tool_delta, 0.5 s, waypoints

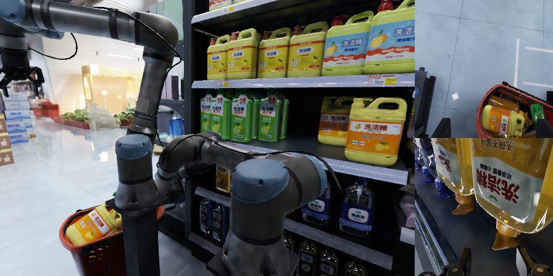R 44 337 1076, 90 -43 -4, 4 0 100, 52. L -713 8 817, -24 93 28, 53 -12 84, 88. Camera 538, 0 21 98, 100 0 0

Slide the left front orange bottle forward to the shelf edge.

done
